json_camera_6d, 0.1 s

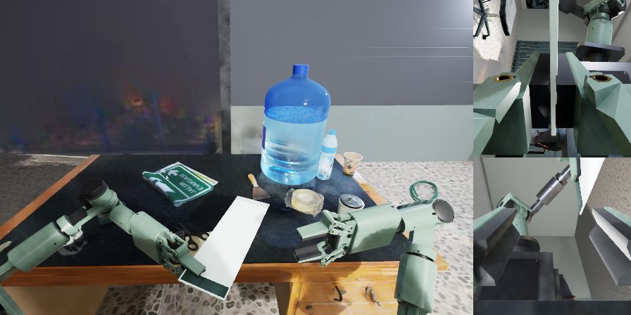R 126 169 436, -97 15 -19, 4 86 50, 51. L -80 228 451, 81 27 -53, 1 -90 -44, 3. Base. Camera 568, 0 -89 -46
{"right": {"position": [0.126, 0.169, 0.436], "rotation": [-0.237, -0.481, 0.844, 0.038, 0.864, 0.503], "gripper": 0.051}, "left": {"position": [-0.080, 0.228, 0.451], "rotation": [0.589, -0.355, 0.726, 0.007, -0.896, -0.444], "gripper": 0.003}, "base": [0.000, 0.000, 0.000]}

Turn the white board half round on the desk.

{"right": {"position": [0.117, 0.167, 0.431], "rotation": [-0.381, -0.428, 0.819, 0.012, 0.884, 0.468], "gripper": 0.053}, "left": {"position": [-0.127, 0.223, 0.422], "rotation": [0.756, -0.290, 0.587, 0.007, -0.893, -0.450], "gripper": 0.000}, "base": [0.000, 0.000, -0.001]}
